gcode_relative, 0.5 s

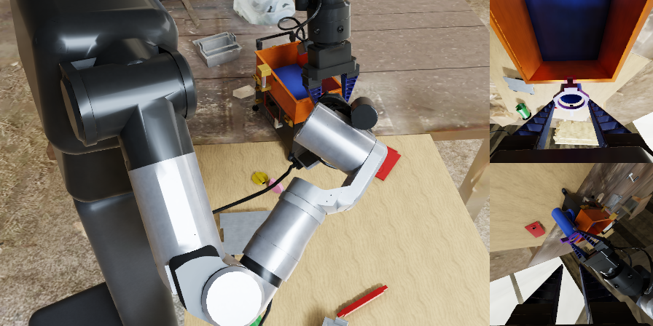R 402 -164 275, 52 64 -56, -37 76 53, 34. L 453 -65 199, -2 -26 -97, 100 -6 0, 64. Camera -108 -718 895, 32 61 -73, 89 -46 0

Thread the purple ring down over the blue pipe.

T1 G91 G1 X0.0 Y0.0 Z0.0 A0.0 B0.0 C0.0 S34.2
T2 G91 G1 X0.7 Y-0.6 Z-3.0 A-0.7 B-0.2 C0.0 S22.6
